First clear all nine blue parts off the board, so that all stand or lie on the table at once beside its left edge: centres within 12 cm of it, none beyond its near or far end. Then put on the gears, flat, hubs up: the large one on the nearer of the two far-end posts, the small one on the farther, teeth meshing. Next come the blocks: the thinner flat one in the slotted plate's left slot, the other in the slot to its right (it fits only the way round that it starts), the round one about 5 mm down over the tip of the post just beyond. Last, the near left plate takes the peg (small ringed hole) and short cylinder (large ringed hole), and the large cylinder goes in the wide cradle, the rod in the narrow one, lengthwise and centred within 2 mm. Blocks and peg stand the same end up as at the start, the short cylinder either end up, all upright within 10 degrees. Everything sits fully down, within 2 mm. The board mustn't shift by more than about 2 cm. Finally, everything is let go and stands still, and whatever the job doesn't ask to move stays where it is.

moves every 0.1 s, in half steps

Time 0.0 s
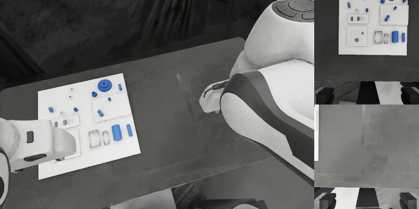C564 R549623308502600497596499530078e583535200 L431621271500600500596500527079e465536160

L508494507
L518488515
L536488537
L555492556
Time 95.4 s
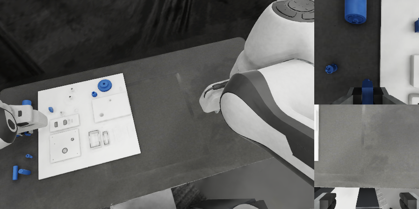C564 R549623308502600497596499530078e583535200 L373689310499600500596501527012e419555242

L494520494501504496500
L493518496501504496500
L494520498503506497500
L494520498503506497500
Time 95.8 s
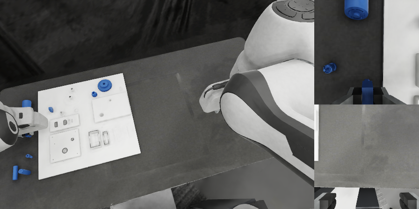C564 R549623308502600497596499530078e583535200 L372691309499600500596501527012e418557243

L496516499501506496500
L498512499502504494500
L497508501501504496500
L497504503501504496500
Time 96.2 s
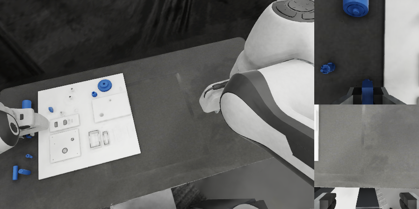C564 R549623308502600497596499530078e583535200 L372692309499600500596501527012e418557243

L497504503501504496500
L497504503501504496500
L497506501
L498504499
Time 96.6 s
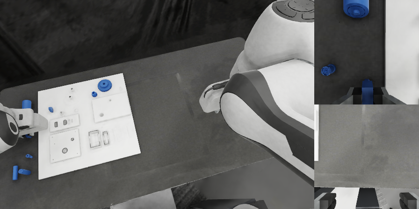C564 R549623308502600497596499530078e583535200 L371692309500600500597500526012e417558243

hold
hold
L504498501
L504498501
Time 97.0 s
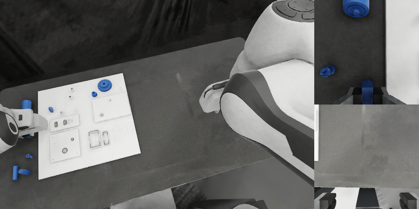C564 R549623308502600497596499530078e583535200 L371693309500600501597499525012e417558243

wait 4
L499502497
L499506497
L499508497
L501512498
L501512498
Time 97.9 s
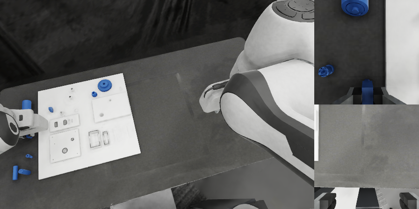C564 R549623308502600497596499530078e583535200 L372693309501600500597499525012e417558243

L500510500
L500506500
L500504500
L497502501500500500514
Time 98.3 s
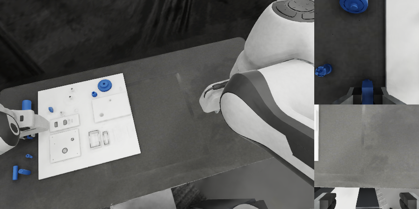C564 R549623308502600497596499530078e583535200 L372694308501600500597499525013e416559244

L497502501500500500513
L497502501500500500510
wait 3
L501484498
L503470497
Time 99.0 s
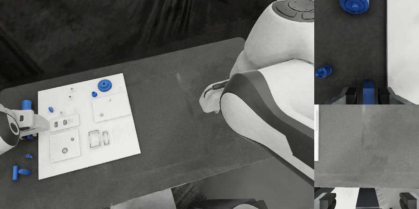C564 R549623308502600497596499530078e583535200 L371694309501600500597499526024e416559244

L504442499
L508416503
L522422528
L538438551
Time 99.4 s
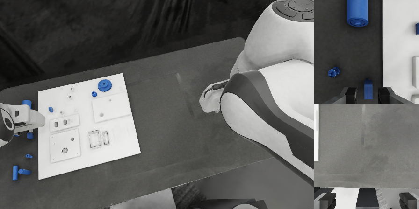C564 R549623308502600497596499530078e583535200 L371687312501600501597499525024e418556242

L546460564
L555480575498496499500
L556492580498494499500
L545500574498492499500
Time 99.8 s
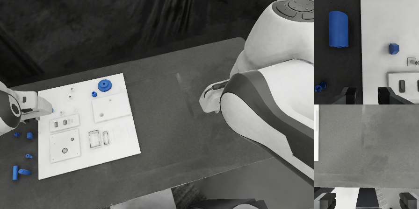C564 R549623308502600497596499530078e583535200 L379683322501600502597498524024e422556244

L538506570497492501500
L530508561497492501500
L525508553496494501500
L518506540496494501500
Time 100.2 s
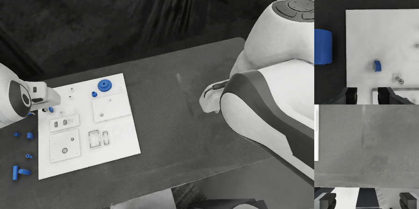C564 R549623308502600497596499530078e583535200 L384683331501600502597498525024e424559248

L515508532496494501500
L512510527497494501500
L511512523497494501500
L510510520497494501500
